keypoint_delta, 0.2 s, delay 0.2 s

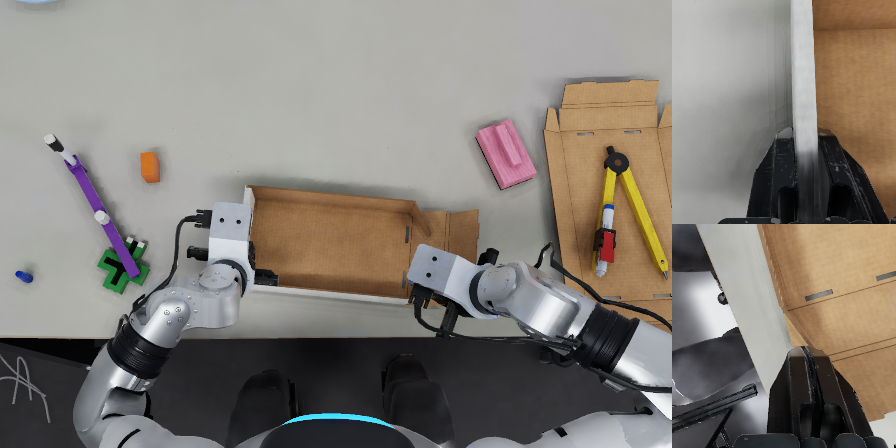R 128 867 162, -39 91 14, 35 1 94, 0. L -126 910 238, 5 81 58, 100 0 -10, 9. Camera 938, 0 96 28, 100 0 0

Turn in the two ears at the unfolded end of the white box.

R498525481500500505500499505 L500500500492500501509500499
